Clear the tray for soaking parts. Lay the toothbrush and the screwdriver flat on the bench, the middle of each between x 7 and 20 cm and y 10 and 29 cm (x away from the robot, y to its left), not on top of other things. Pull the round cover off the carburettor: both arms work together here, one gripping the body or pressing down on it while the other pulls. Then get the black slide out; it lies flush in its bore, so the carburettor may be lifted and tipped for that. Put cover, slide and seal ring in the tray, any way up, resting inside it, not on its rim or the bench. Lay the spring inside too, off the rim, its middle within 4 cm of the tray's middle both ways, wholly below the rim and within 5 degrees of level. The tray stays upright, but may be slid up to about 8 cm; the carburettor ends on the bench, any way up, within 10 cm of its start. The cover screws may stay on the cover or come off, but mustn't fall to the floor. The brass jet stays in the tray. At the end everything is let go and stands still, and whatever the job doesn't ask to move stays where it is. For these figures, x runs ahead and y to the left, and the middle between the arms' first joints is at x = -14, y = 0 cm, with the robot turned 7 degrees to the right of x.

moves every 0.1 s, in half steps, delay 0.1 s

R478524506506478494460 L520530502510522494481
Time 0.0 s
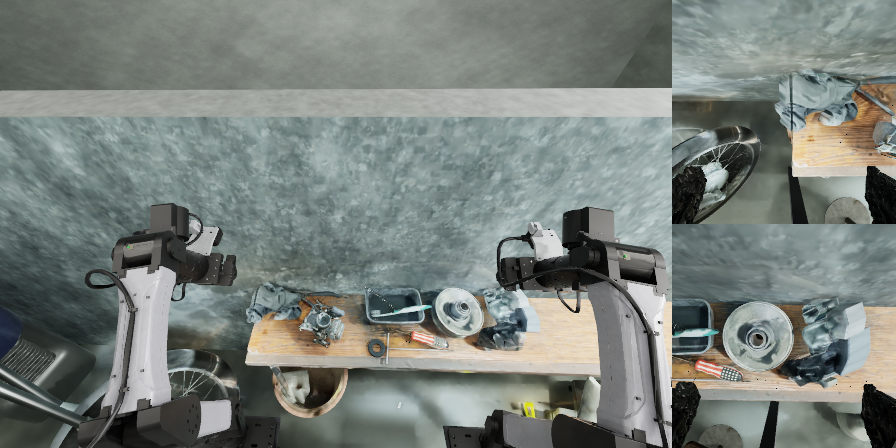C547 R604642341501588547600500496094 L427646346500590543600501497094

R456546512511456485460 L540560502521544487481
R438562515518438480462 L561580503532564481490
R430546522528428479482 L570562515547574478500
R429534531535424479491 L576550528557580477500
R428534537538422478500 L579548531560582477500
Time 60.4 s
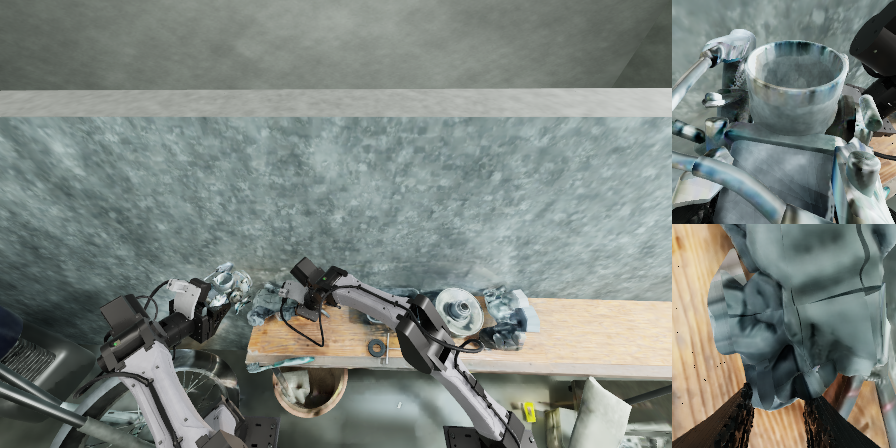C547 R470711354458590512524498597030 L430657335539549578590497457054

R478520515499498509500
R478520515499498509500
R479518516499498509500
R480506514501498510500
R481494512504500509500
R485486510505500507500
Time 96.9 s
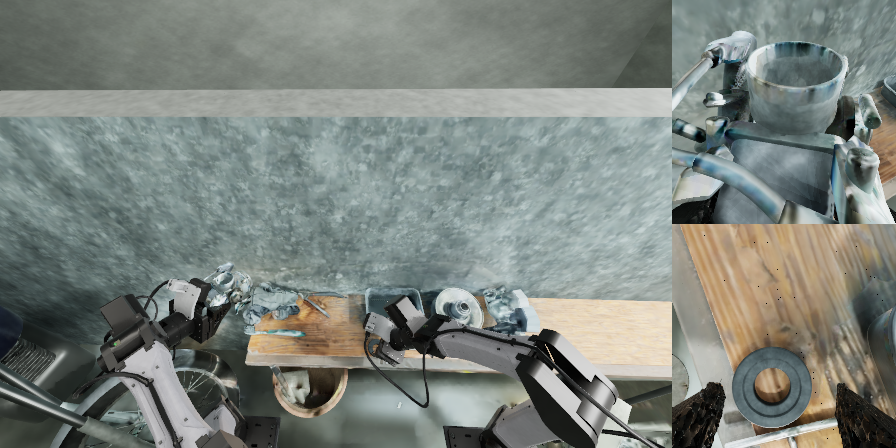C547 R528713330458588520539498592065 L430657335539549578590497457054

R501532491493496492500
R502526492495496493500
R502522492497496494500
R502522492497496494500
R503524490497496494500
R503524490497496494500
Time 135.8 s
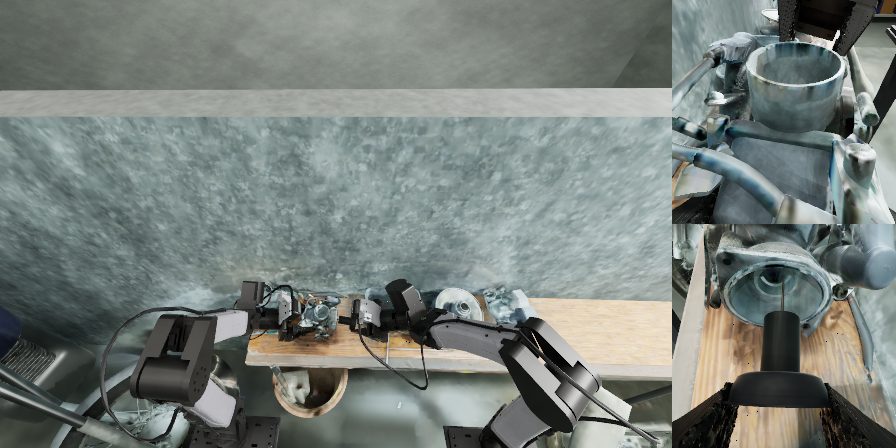C547 R514700340423559522514482597049 L484698340593533514515501401054

R579490511509492489500
R563488511510492487500
R561486519512492484500 L511508493501498498490
R559478529514492483500 L520518489501496498490
R560472539517494482500 L525528484501494498490
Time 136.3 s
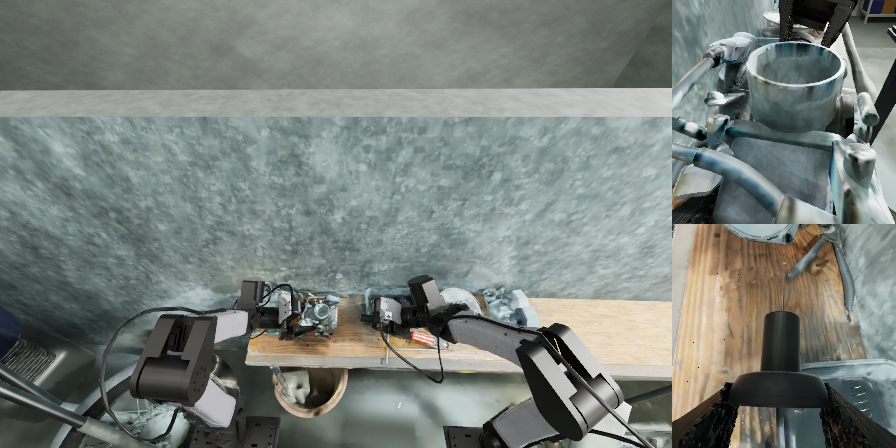C547 R529701344429566524511477597049 L485697341594531516515505401054

R567472543517494478500 L531540474496492500490
R571478541517496475500 L530546480496488500490
R569482540515496474500 L524542491498484503490
R570496538511496472500 L512542502501484505490
R567508536508496470500 L505536512504486509490
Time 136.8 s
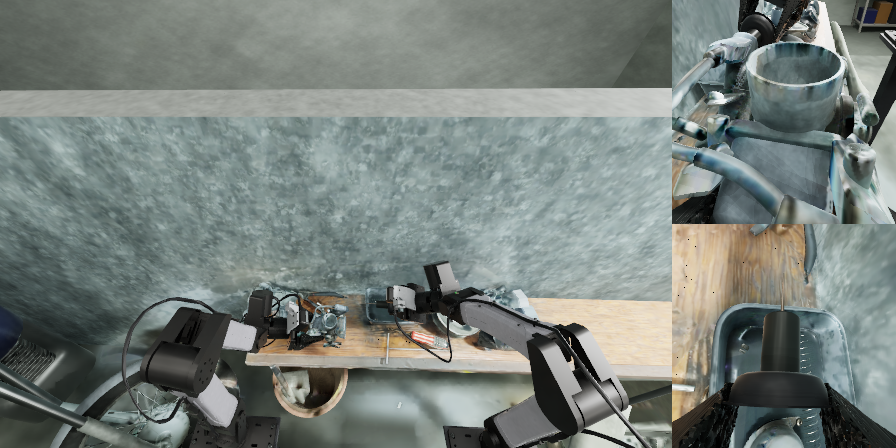C547 R541698354438572531507466594049 L491702335595528514514501401054

R550514526504496477500 L498530512504486509490
R526538510495494481500 L496532507501488510490
R507548500489492487500 L497534505501490510490
R498550499485492489500 L496538502498490511490
R496540500489494491500 L496536502498490512490
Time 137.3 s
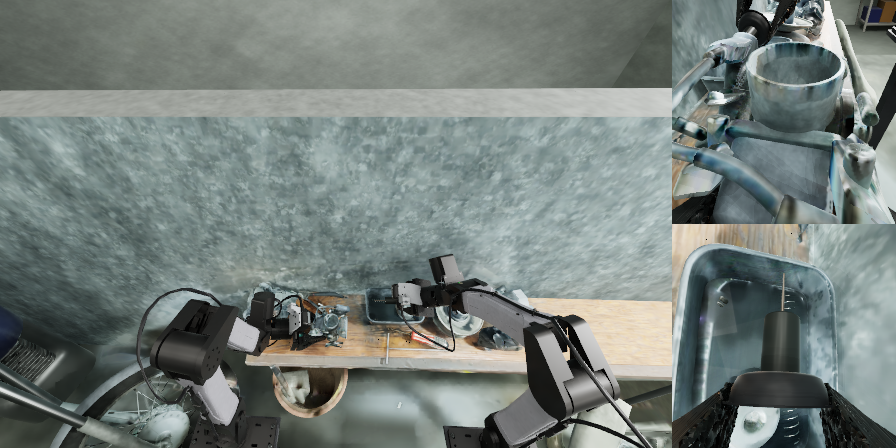C547 R547703358444578529501466594049 L491705336595528515515502401054

R497522501492496493500 L496528502500490512490
R496518500493496496500 L496528502503492511490
R494518499493496496500 L496530502503492511490
R492522498493496496500 L496532502502492513490
R491524495490496497500 L495530504503492511490
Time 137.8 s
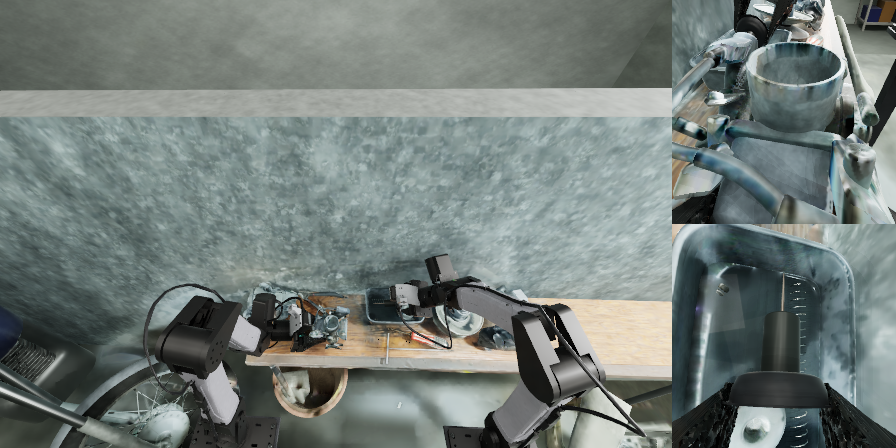C547 R546707358446580526499469595049 L491707336595529514515500401054

R490522497493496496500 L497528505505492512490
R492522498493496496500 L497530505505494512490
R495518497493496496500 L497524505505494512490
R498516496493498496500 L497522505506494510490
R499512497495498497500 L496520507506492510490
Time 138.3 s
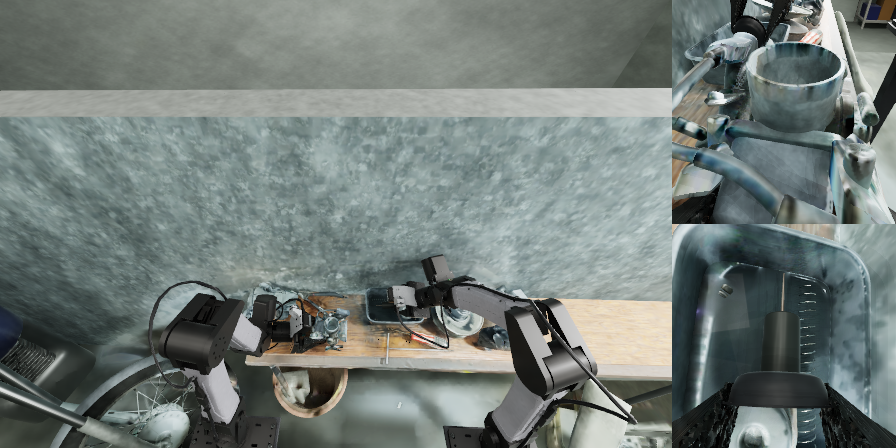C547 R545709358446581523497471596049 L491709336594530514515500401054

R499510495495498497500 L498518508506492510490
R499510495 L498518508506492510490
R499510495495498497500 L498518508506492510490
R499508495 L497516505504492509490
R499504497 L496514502502494508490
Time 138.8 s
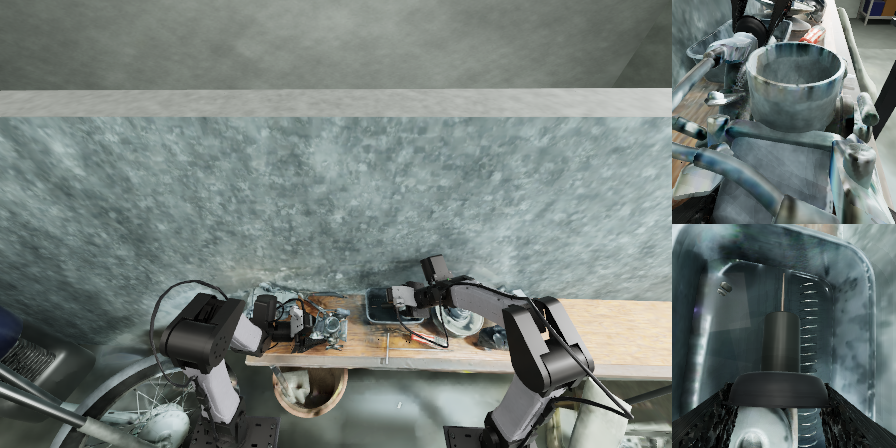C547 R545710358446581522496471596049 L491710337594532516516502401054

L496510500501496505490
L496508495
L498504492
L500504493
L499504495
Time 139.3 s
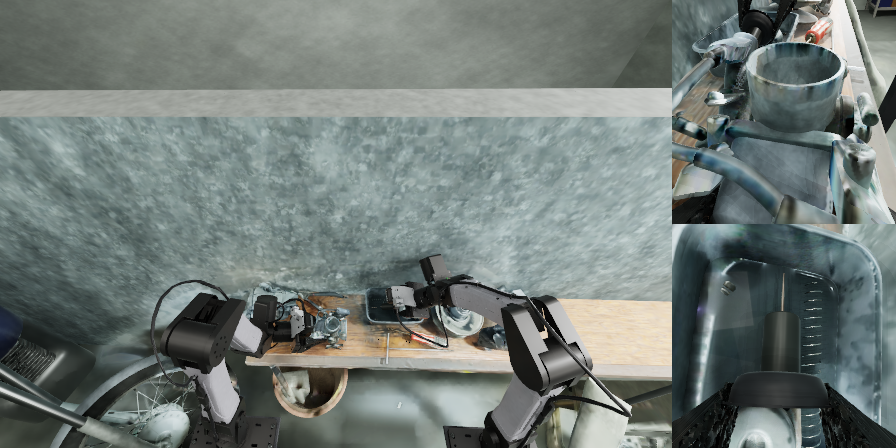C547 R545710358447582521496472596049 L491710337593533518518504402054

L499504495
L499504495
R500500500500500500514 L499506495495500501518
R500500500500500500510 L499508495495500501518
R506460497509506505505 L474500490496490502517
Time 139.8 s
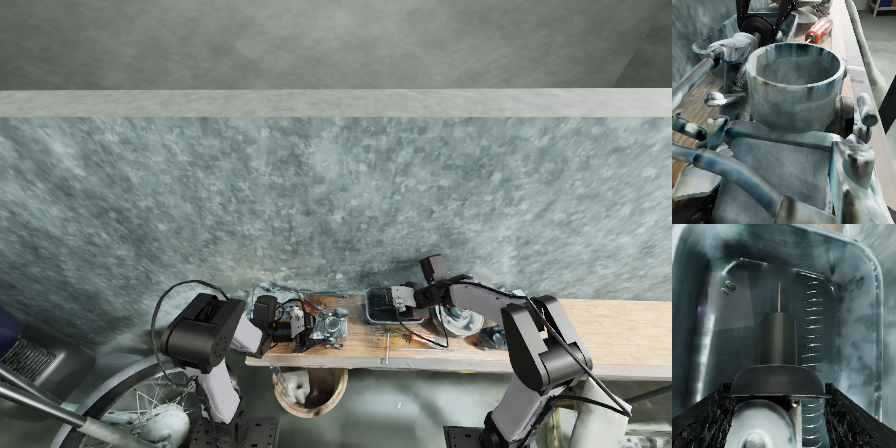C547 R545710358447582521496472596060 L491710337593532518517504402071

R516422493517510510500 L447494488501478503500
R539414465522524510492 L425486487502468504500
R560420435521538512495 L416482493504464505500
R584456410514552512492 L407466502497466510500
R596480410512560511492 L396458500485466514500
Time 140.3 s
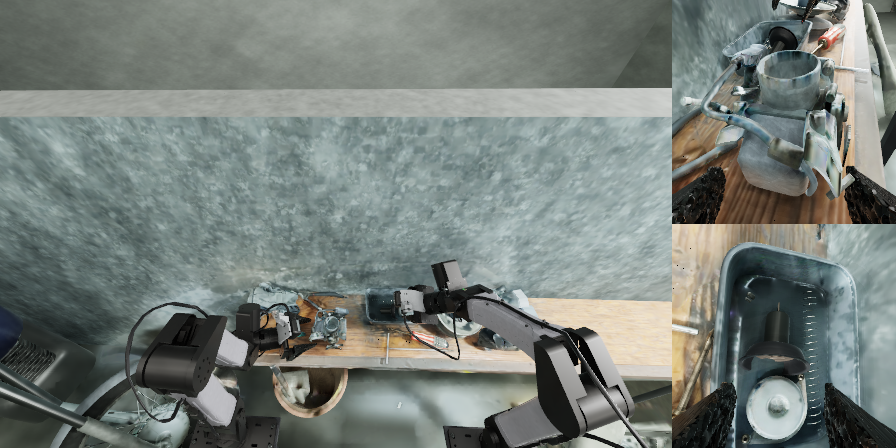C547 R551699348447578533507465593051 L479704336589530535533513406072

R596492412512564511492 L386454494472466516500
R594492416512564511492 L386458485459470516500
R564504449503546506492 L386464474449470512500
R537524473488528500493 L382458465446468510500
R516538488479516497500 L379444461448466510500
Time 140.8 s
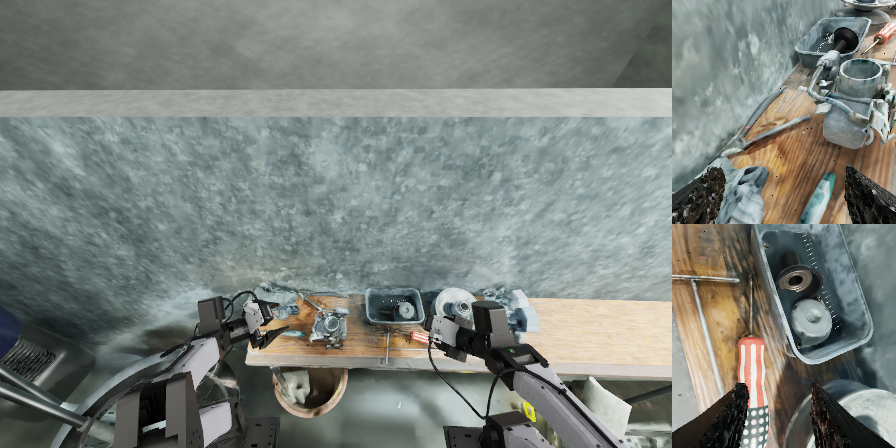C547 R565696333456572553534459585036 L457691342576538553551516415072

R511542488479510497500 L380436459451466509500
R510518494489508498500 L387436456451466509500
R508500502499508502500 L398444453449470508500
R507496504502508501500 L409456450447472504500
R506496506502506501500 L409460454446470501500
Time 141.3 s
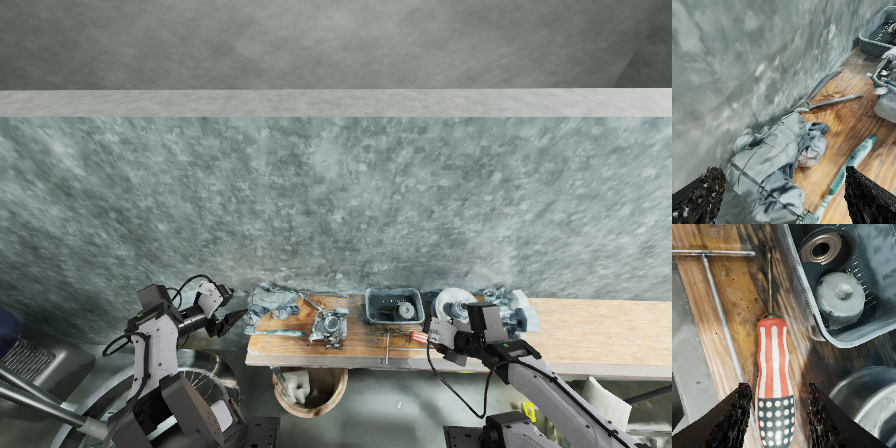C547 R566703331459579545535468588035 L430672344557550565568515429072

R504496505502506501500 L419464456452472500500
R506496506502508501500 L429468459455474497500
R504494505502506501500 L452482459459480495500
R504494505 L466492462461484492500
R502494504 L487504463467490490500
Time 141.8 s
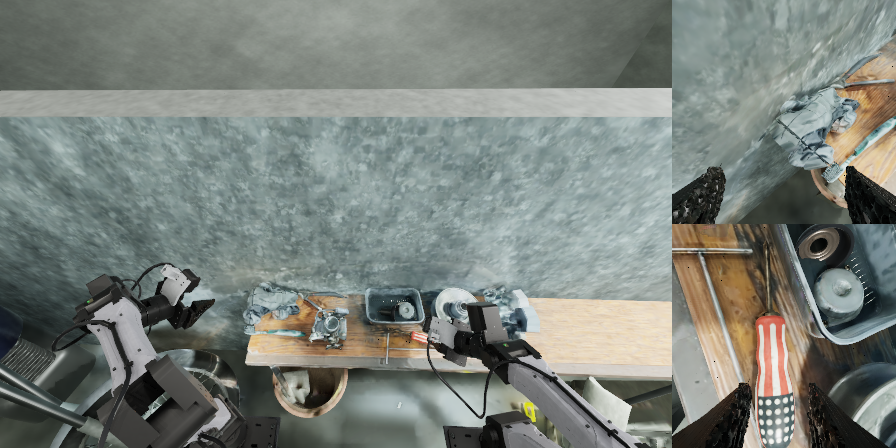C547 R567703331460579545537469588035 L414662343543560567578513439072

R501494503 L497512466469492489500
R501494503 L503516467472494489500
R501496503 L504514470474494490500
L503514471475494491500
L502514473475494491500
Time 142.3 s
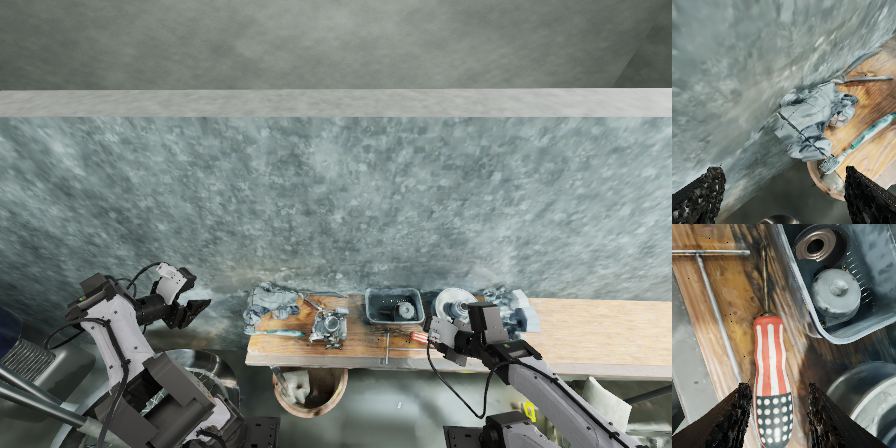C547 R567703331460579546537468587035 L413662342543563565579510439072

L505512475480496491500
L507508479483496490500
L513506482487498490500
L511502488492498493500
L508500493496500495500
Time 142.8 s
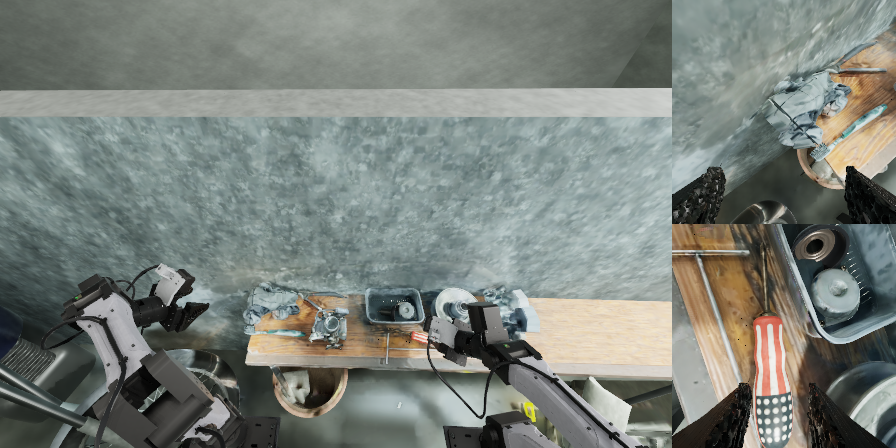C547 R567702331460579546537468587035 L413664339543567561580503440072

L504500498
hold
hold
hold
hold
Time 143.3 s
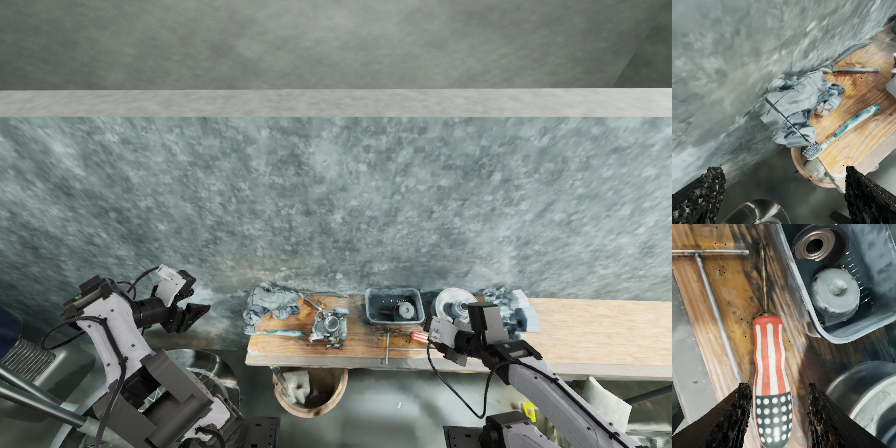C547 R567703331460579546537468587035 L414664338544567560580501440072

R495516504491500499500
R492532507479500500500
R485546510471496497500
R480542514471494497500
R483526513480496498500
R480516514488494500500
R481518510489494498500
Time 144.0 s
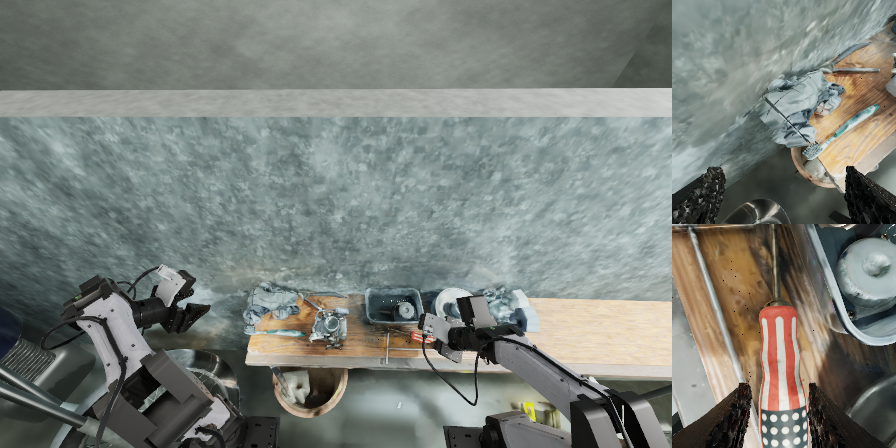C547 R566710333462586533536482591035 L414664338544567560580501440072

R480522507487494499500
R481522505487494499500
R484514507491494499500
R485514505491494499500
R485516503489494498500
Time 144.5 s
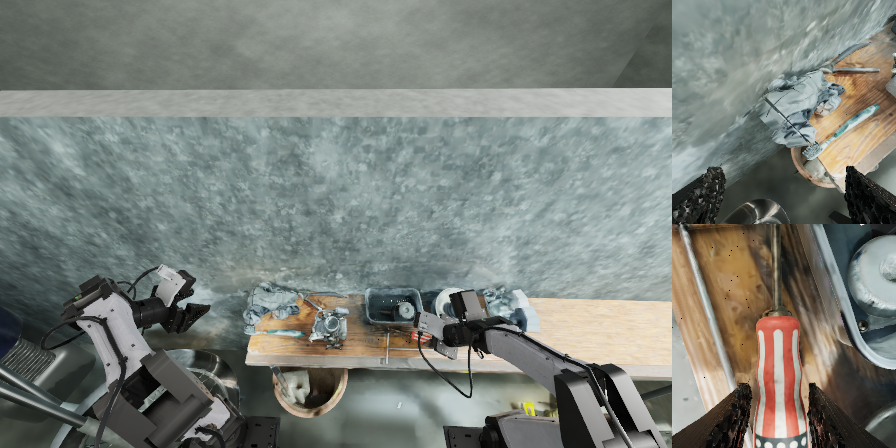C547 R565714334462589527534487593035 L414664338544567560580501440072

R485520503489494498500
R486516501491494499500
R489512498494496499500
R489506498496496500500
R489506498496496500500
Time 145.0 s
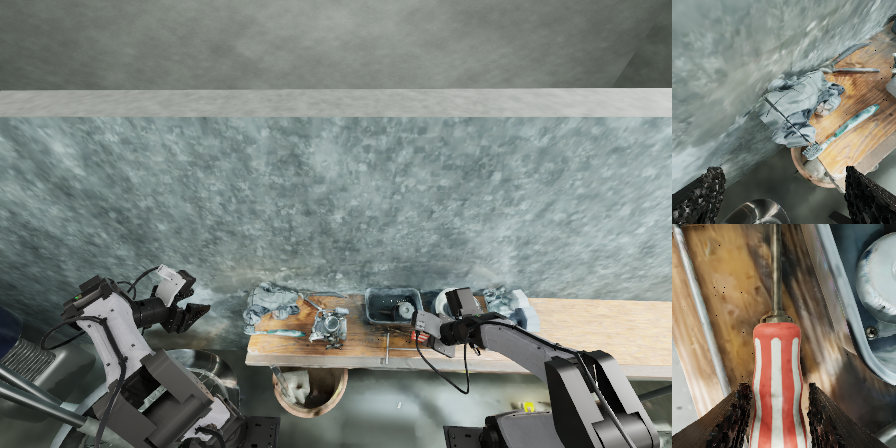C547 R564715335462590524533489594035 L414664338544567560580501440072

R491506499
R491506499
R492506498
R496504495
R498502496
hold
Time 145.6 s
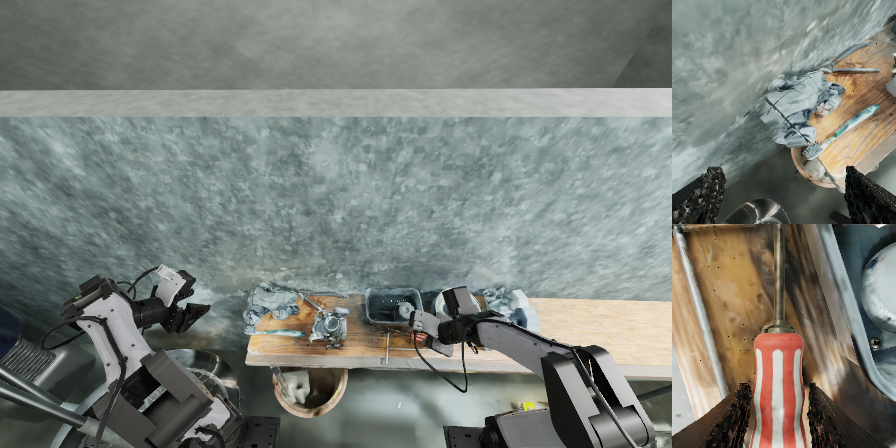C547 R563716335462590522532490594035 L414664338544567560580502440072

hold
R500502496
R500502496
R500502496
R500502496
R500502496
R500502496
R500502496
R500502496
R500502496
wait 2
R501500498500500500466
R501500498500500500466
R501500498500500500474
R501500498500500500474
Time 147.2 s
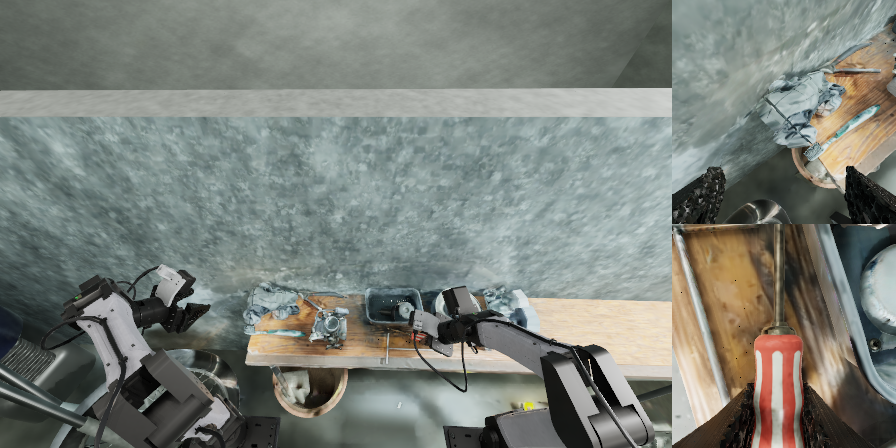C547 R562716335462590522532490594027 L414664338544567560580502440072

R501500498500500500474
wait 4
R490472490509502508490
R477444480520506514490
R460414473525506517490
R449396473524504518490
R436392479511500513490
R431394479499498506490
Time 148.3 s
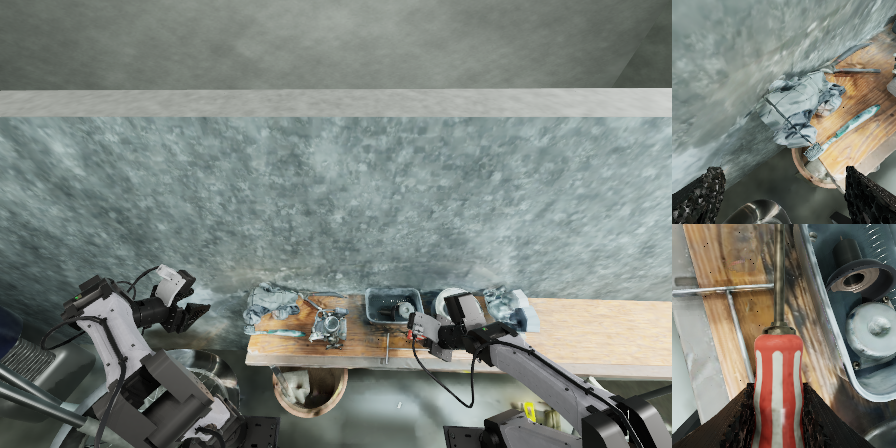C547 R554702329454583532531482593027 L414664338544567560580502440072

R414398492497496501490
R403408500500498500490
R392448503497498498490
R382478509493500496490
R374490518496502495490
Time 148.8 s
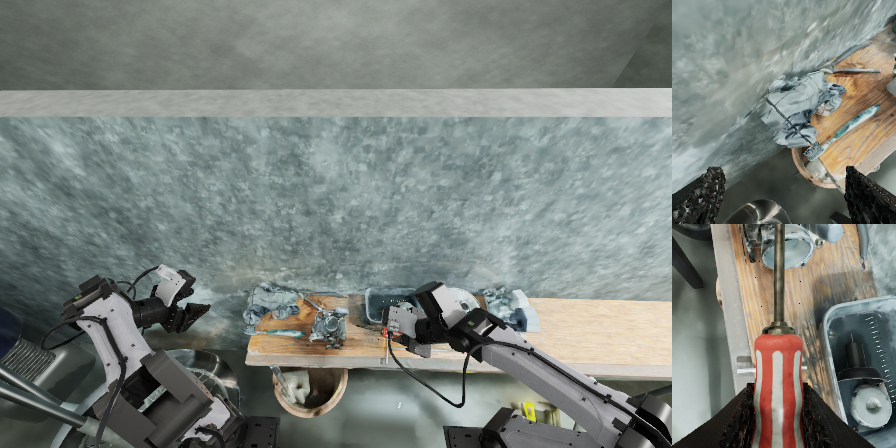C547 R532688325451584522521486597027 L414664338544567560580502440072

R366484525502502501490
R359476530507500504490
R354472534508498507490
R346470536509498508490
R347472534507496508490
